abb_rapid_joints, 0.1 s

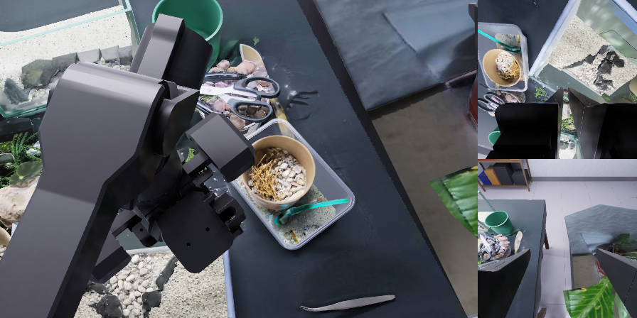R joints 1 70 73 -43 1 1, 355 -307 280, 77 0 -64, -1 -100 0, 86. L joints -36 107 105 -84 0 125, 292 96 180, 6 -6 -100, -33 94 -7, 5. Camera 90 96 718, 40 -15 -91, -35 -94 0
T_ROB_R: MoveAbsJ [1.0,69.6,73.0,-42.8,1.0,1.0], vmax, fine, tool0;
T_ROB_R: g_MoveTo 85.9;
T_ROB_L: MoveAbsJ [-36.2,106.7,105.4,-84.1,0.5,124.7], vmax, fine, tool0;
T_ROB_L: g_MoveTo 5.3;

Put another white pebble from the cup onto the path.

T_ROB_R: g_MoveTo 86.0;
T_ROB_L: MoveAbsJ [-34.5,105.0,102.0,-83.3,1.1,133.2], vmax, fine, tool0;
T_ROB_L: g_MoveTo 2.8;
